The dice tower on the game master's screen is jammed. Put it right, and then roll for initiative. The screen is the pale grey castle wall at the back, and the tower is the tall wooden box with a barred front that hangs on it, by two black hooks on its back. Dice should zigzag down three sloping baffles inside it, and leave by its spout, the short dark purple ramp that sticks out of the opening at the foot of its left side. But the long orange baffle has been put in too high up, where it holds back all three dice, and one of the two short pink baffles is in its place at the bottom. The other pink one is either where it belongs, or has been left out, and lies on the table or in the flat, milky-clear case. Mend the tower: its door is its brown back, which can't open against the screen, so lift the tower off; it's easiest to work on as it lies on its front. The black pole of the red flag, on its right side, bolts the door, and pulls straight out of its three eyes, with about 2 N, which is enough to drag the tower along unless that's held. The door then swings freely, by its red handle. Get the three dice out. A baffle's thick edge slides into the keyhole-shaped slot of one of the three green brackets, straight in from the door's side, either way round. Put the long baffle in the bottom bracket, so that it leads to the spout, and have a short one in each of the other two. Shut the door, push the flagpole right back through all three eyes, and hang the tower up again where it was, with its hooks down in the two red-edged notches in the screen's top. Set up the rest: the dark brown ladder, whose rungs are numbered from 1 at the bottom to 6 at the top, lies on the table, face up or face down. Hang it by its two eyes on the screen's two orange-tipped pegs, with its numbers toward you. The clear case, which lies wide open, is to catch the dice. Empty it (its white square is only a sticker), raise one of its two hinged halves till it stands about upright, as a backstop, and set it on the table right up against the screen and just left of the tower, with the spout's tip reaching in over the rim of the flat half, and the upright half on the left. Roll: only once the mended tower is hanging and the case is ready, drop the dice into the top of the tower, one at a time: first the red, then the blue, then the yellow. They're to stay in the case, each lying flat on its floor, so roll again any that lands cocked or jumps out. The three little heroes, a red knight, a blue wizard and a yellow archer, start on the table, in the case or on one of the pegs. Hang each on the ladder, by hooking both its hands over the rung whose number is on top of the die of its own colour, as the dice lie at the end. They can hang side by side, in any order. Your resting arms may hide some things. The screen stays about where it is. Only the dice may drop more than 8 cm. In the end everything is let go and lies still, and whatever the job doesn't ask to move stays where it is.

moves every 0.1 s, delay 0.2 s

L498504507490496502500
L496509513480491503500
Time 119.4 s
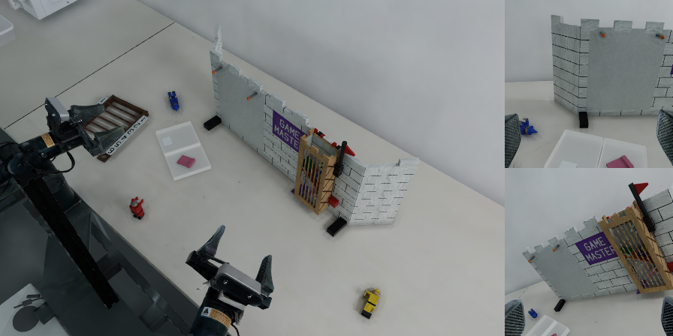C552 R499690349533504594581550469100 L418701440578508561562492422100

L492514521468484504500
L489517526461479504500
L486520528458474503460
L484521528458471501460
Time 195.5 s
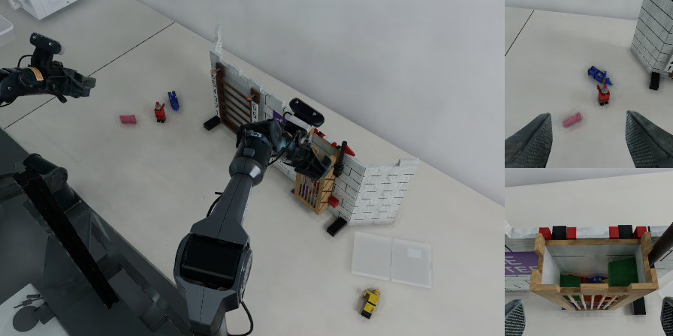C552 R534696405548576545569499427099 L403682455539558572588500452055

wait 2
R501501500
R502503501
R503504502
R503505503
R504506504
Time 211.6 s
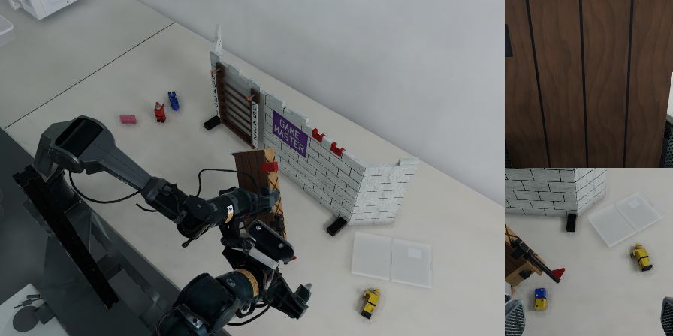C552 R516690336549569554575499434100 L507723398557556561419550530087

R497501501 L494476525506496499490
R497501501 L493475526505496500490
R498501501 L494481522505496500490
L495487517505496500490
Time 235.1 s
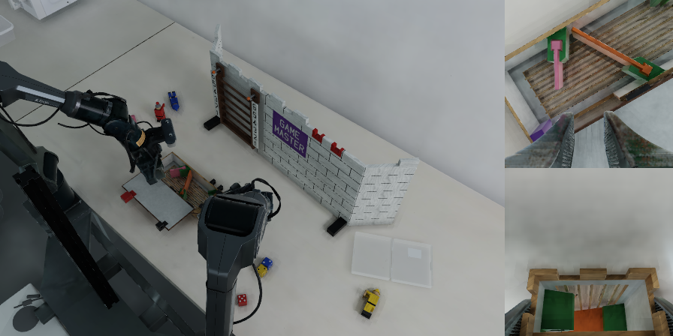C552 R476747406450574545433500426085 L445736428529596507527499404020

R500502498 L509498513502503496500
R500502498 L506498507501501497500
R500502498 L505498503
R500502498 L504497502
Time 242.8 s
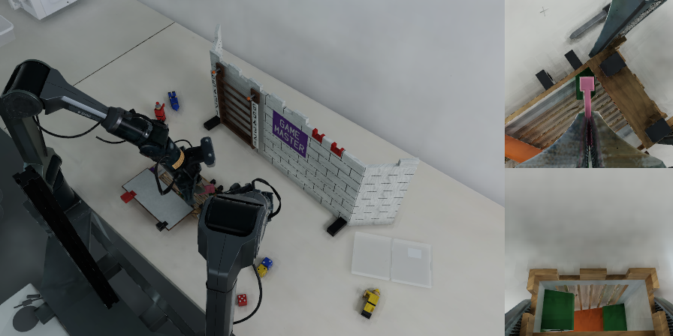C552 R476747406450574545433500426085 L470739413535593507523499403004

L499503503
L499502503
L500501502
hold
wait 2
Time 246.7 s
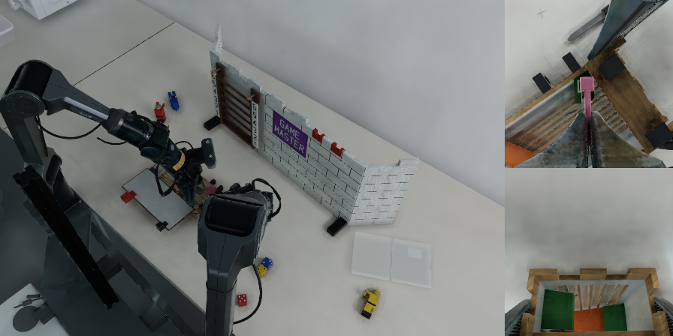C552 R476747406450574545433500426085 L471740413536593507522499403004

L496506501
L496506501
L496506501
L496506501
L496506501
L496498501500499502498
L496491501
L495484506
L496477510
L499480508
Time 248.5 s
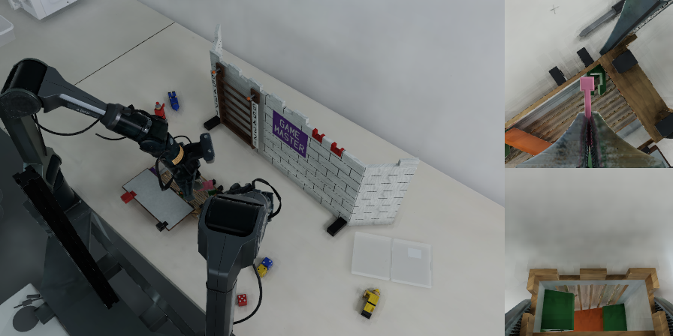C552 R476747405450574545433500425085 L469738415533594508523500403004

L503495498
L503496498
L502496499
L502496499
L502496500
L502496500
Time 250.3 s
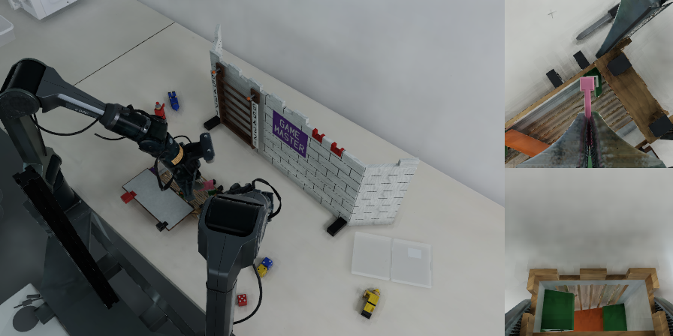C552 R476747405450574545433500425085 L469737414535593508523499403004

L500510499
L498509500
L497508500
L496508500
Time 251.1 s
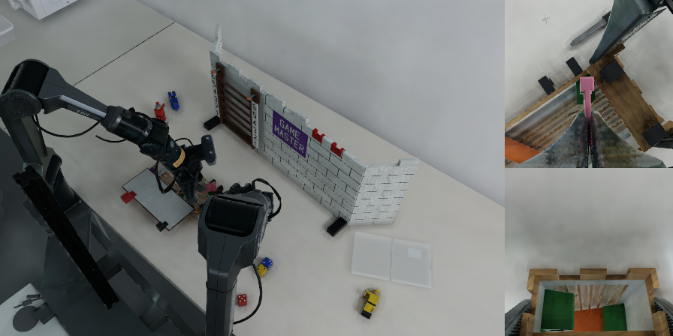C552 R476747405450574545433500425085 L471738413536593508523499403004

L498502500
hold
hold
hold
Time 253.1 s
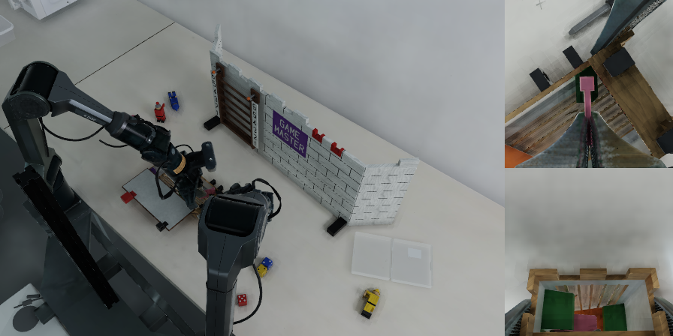C552 R476747405450574545433500425085 L470745413535593508523499403004

L499507500
L499503500
L499503500
L499503500
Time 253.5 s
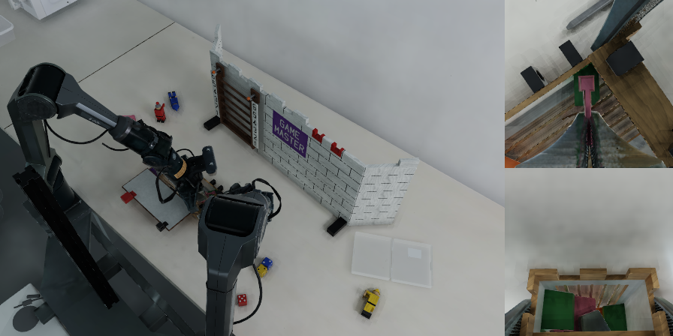C552 R476747405450574545433500425085 L470747413535593508523499403004

L499503500
L499502500
L499502500
L499502500
L499502500
L499502500
L499502500
L499502500
L499502500500500501514
L499502500500500501513
L499501500500500501508
L502495500
L502494500
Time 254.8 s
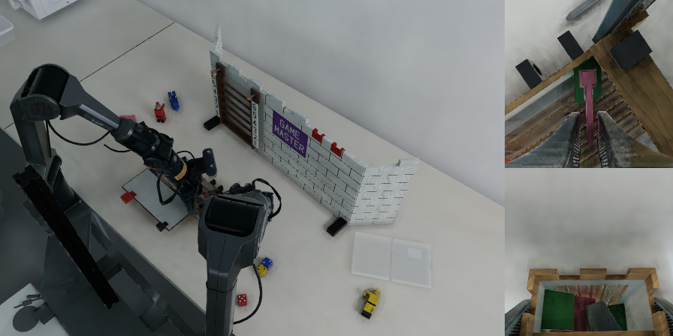C552 R476747405450574545433500425085 L469750413533594508523500403014

L502494500
L502481501
L501467502
L500464505505511502500
L498468508509522505500
L494481511513537510500
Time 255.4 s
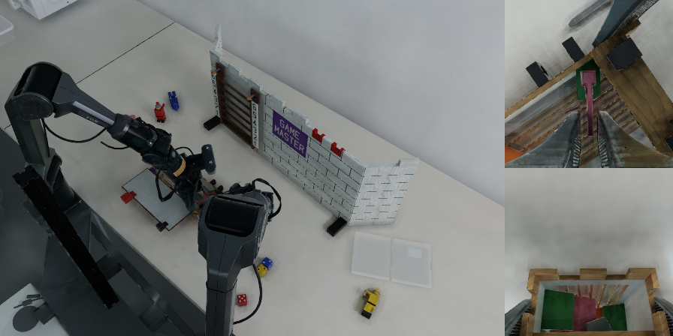C552 R476747405450574545433500425085 L469743414534594508520501402014

L491490514515546513500
L490495514514551514500
L490496514513553514500
L489497513511554514500
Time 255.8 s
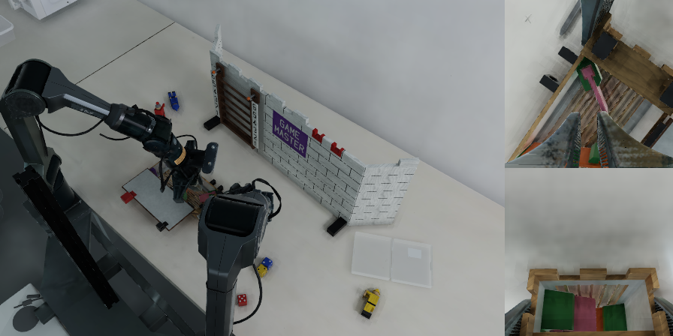C552 R476747405450574545433500425085 L467738417526596508473516405014

L488499512509555515500
L487499511507556515500
L487498510505556514500
L487498508503552513500
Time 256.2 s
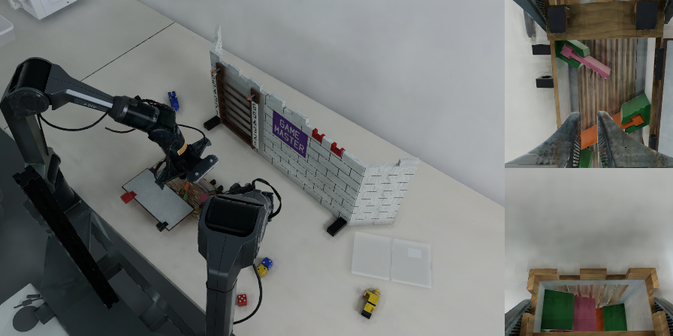C552 R476747405450574545433500425085 L464737421516598506421517441014

L487498507501548512500
L489498506499540510500
L490498505498534508500
L493498503498525506500
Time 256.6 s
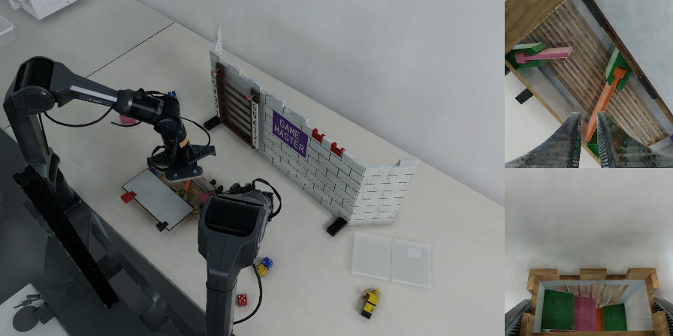C552 R476747405450574545433500425085 L461736423506600503400507494014

L494499502498519505500
L496500502498510504500
L497501502499504503500
L498501501
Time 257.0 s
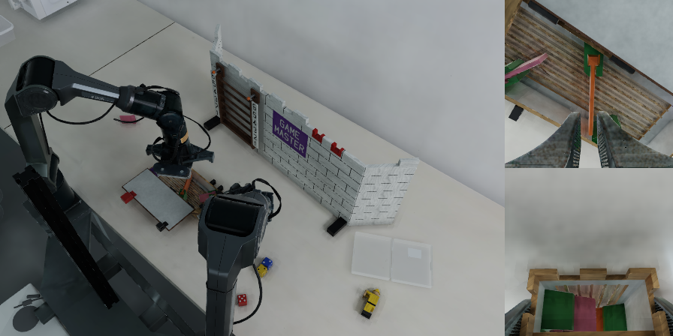C552 R476747405450574545433500425085 L459735424502600501402502519014

hold
hold
hold
hold
hold
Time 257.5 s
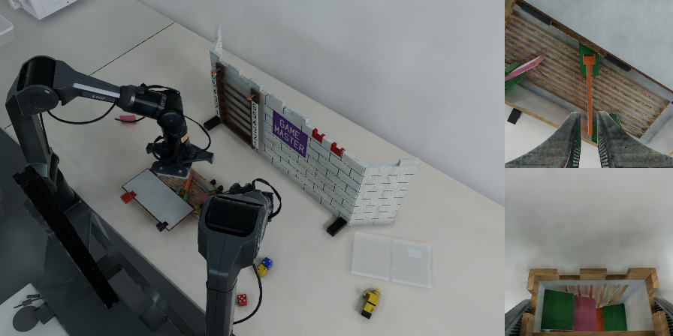C552 R476747405450574545433500425085 L459735424501600501402501520014

hold
hold
hold
hold
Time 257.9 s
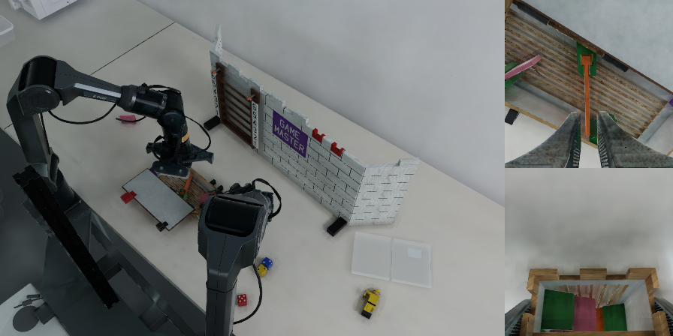C552 R476747405450574545433500425085 L459735424501600500402500520014

L500509500
L499519499499500501500
L499524499
L500525499
L501521499
L501519499
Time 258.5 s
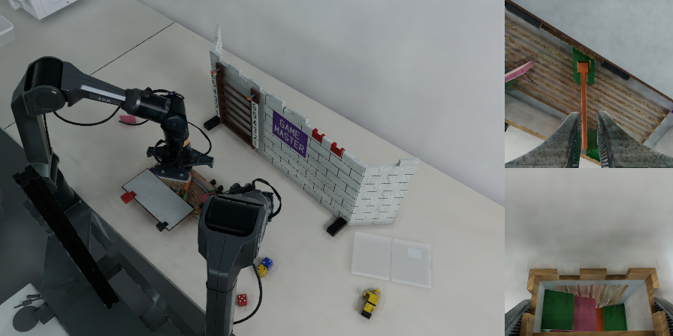C552 R476747405450574545433500425085 L458741424498600499402498519014

L501517499
L500516498
L500511499
L500506499
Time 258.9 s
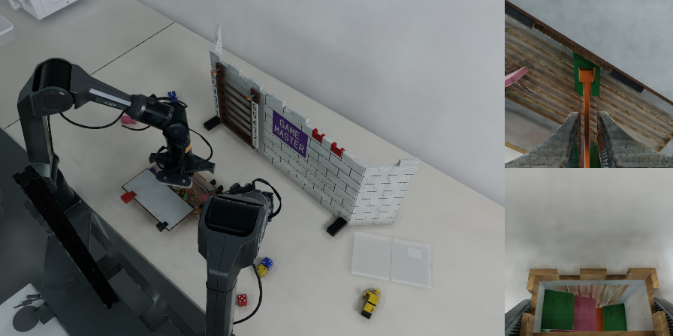C552 R476747405450574545433500425085 L458746424499600499402499519014

L500503499
L500502498
L500502498
L500502499
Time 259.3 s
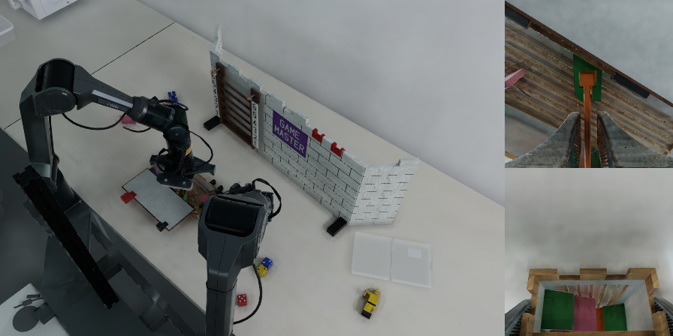C552 R476747405450574545433500425085 L458747424499600499402499519014

L499502499
hold
hold
hold
hold
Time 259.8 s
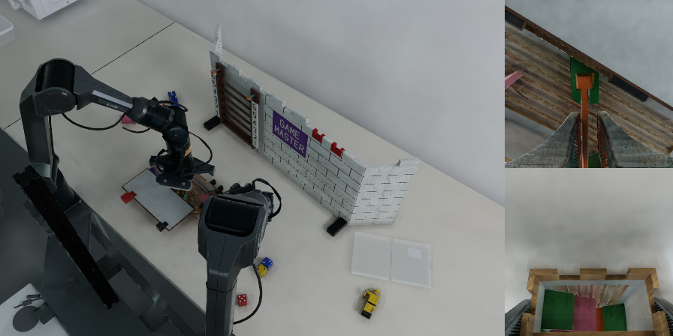C552 R476747405450574545433500425085 L458748424499600499402500519014

hold
L500500500500500500485
L500500500500500500485
hold
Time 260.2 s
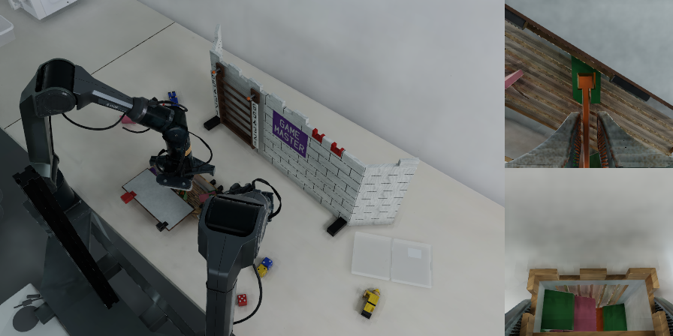C552 R476747405450574545433500425085 L458748424500600499402500519004

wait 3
L500492500
L500485500
L500478500
L499473501
L499469501
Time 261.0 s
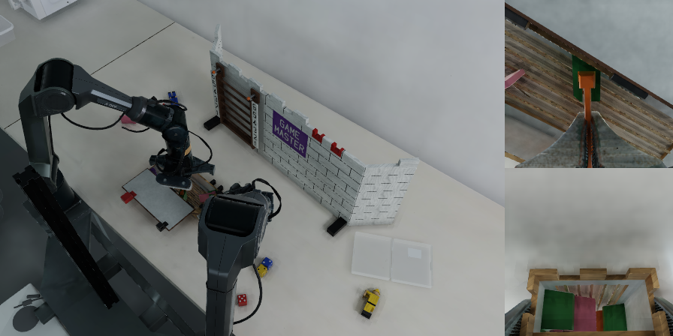C552 R476747405450574545433500425085 L458745424500600499402500519004

L499466501
L497473503500485501497
L495481505500470501497
L493489508500454500497
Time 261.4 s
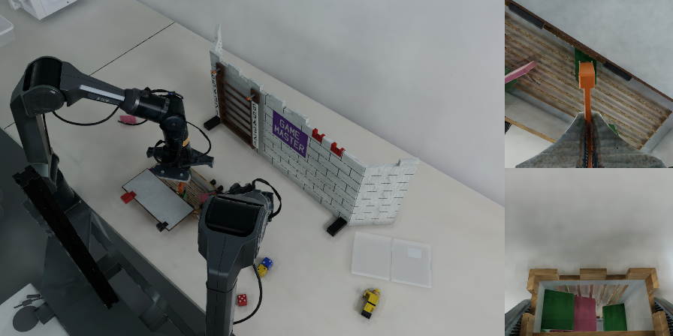C552 R476747405450574545433500425085 L458737423500600499401500517004

L492492509500446500497
L490495510500442500497
L488497510499441501497
L487497509499441501497
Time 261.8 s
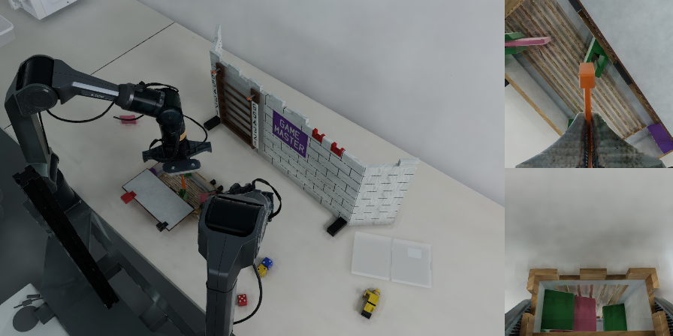C552 R476747405450574545433500425085 L456735425500600499407500465004

L488496509500440500497
L489496508500441500497
L489497509500441500497
L490497509500446500497
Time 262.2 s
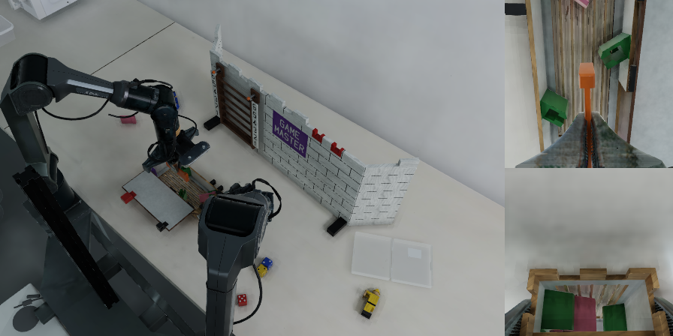C552 R476747405450574545433500425085 L452735427499600499447499415004

L491497508500450500497
L493497506500458500497
L494497505500465499497
L496500506500475499497
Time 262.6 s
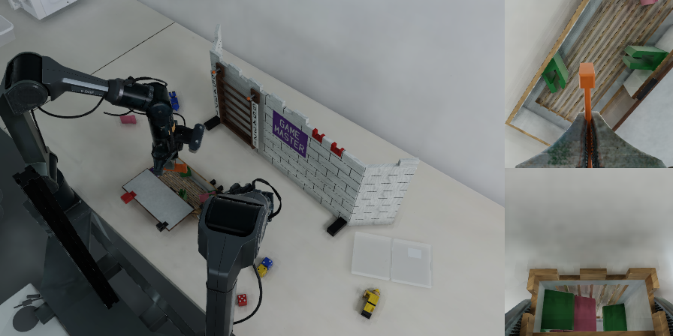C552 R476747405450574545433500425085 L449735429499600499500499400004

L497502507500483499497
L498505508500490499497
L500507508501494499497
L501505507501497499497
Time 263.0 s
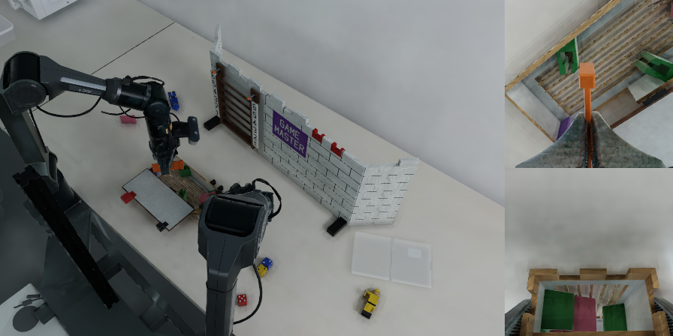C552 R476747405450574545433500425085 L447735430498600499521499402004

L501503505
L501502504
L501501504
L501501504
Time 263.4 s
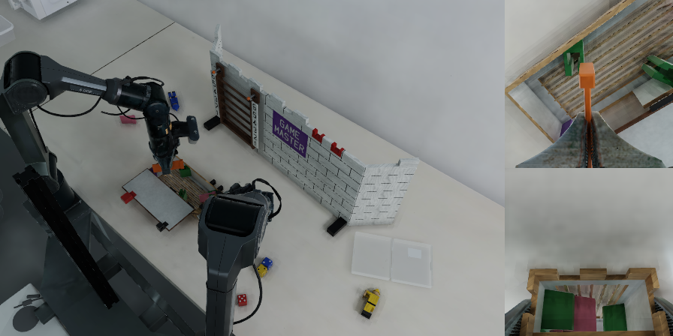C552 R476747405450574545433500425085 L447736431499600499522499403004

L501501504
L501501503
L501500503
L500500502
hold
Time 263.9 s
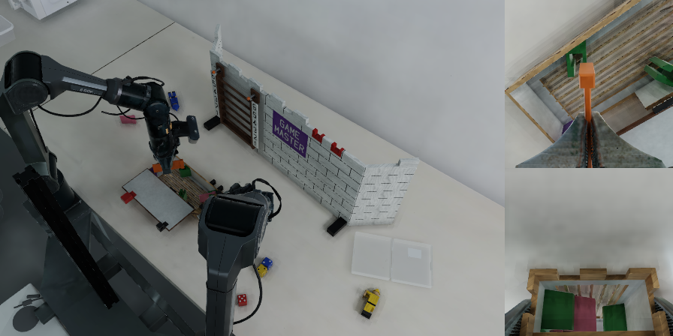C552 R476747405450574545433500425085 L447737431499600499523499403004

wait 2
L500501502
L500502504
L500504505500500499497
L500505505
L500506503
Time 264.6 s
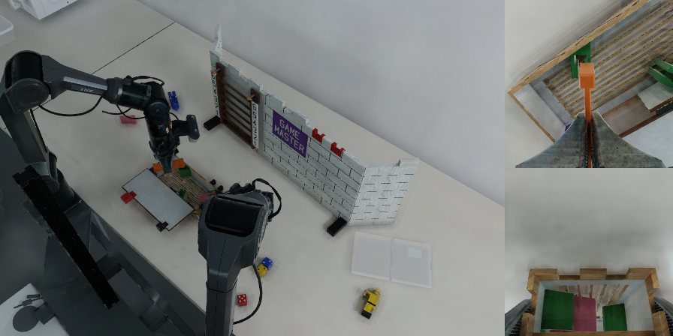C552 R476747405450574545434500425085 L447737432499600499525500403004

L499507501
L499506500
L499504499
L499502499
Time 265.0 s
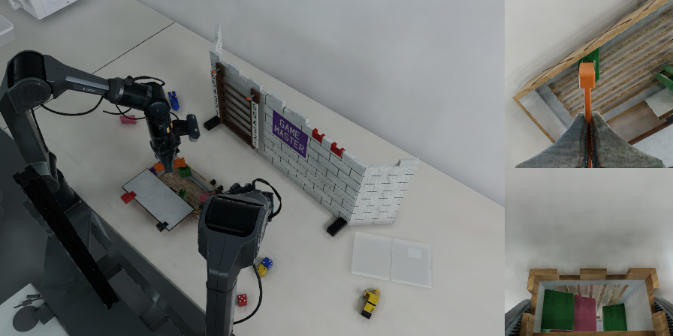C552 R476747405450574545434500425085 L447739433500600500525500403004

hold
hold
L499501499
hold
hold
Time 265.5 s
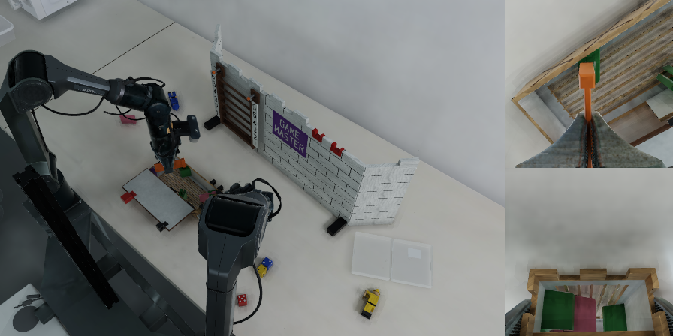C552 R476747405450574545434500425085 L447739433500600500525500403004

hold
L499501498
L499501496499501500497
L500501497
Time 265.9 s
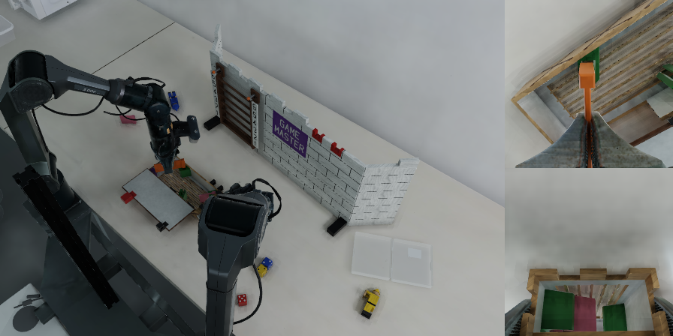C552 R476747405450574545434500425085 L447739433500600500524500403004

L501500498
L501500498
L501500498
L501500498
